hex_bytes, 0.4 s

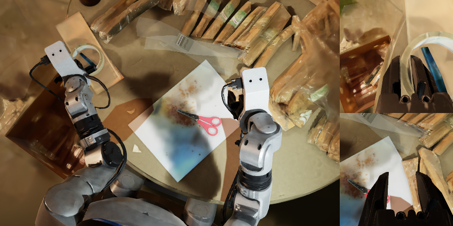R 163 701 184, -12 70 70, 99 0 17, 35. L -280 832 303, -34 66 67, 85 -9 51, 14. Camera 858, 0 98 19, 100 0 0

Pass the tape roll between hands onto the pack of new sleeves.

8008008008008008009167F67F780A804804805FFF
